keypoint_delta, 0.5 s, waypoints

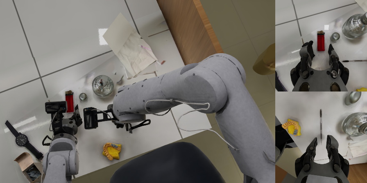R -79 1202 140, -26 97 -3, -11 0 99, 30. L -249 1235 169, -6 62 78, 100 -1 8, 48. Camera 1265, 0 98 19, 100 0 0

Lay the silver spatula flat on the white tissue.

R491539497499500503500500494 L491452465502498501493499499
